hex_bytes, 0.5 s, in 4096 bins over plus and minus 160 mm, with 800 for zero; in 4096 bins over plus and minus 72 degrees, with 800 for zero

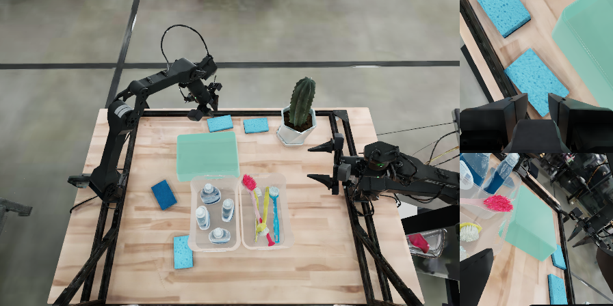R 248 717 300, -94 29 19, -6 -69 72, 79. L -70 847 579, 38 91 -14, -48 7 -88, 23. Camera 928, -1 91 42, 100 1 0

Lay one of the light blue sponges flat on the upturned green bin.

8008008008008008000127C07F09657F778470AB38
